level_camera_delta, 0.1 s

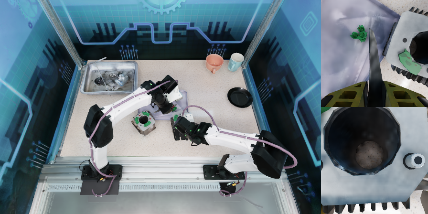R 128 894 371, -7 87 48, 98 -2 19, 92. L 30 806 465, 29 93 22, 52 4 -85, 17. Camera 960, -1 86 50, 100 1 0

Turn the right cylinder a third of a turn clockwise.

R491500499498497504501 L500500500500500500483
